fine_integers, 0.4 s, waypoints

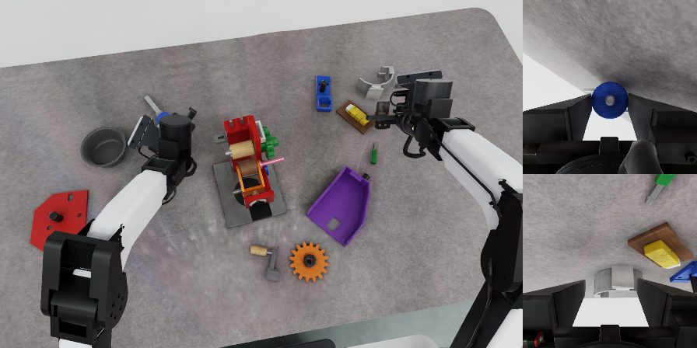R 555 -381 63, 68 -11 -72, 15 99 -1, 55. L 620 151 26, 81 17 -56, -49 72 -49, 38. Camera 162 1 748, 38 -6 -92, -16 -99 0
55529,-38062,6280,1760,23758,-838,5473,62005,15081,2612,-8871,19875,-2392,3770

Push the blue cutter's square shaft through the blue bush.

55527,-38085,6293,1761,23757,-832,5574,58460,11779,11985,-4087,20390,-5198,0
